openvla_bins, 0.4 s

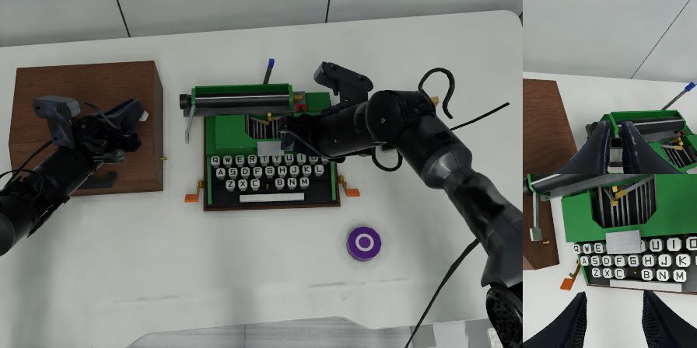R 57 -44 845, -47 11 87, 87 23 44, 35. L -197 -99 861, 51 -64 57, 81 14 -57, 7. Camera 946, 0 -37 -93

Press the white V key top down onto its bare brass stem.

104 116 75 127 64 166 91 154 131 105 102 195 89 0
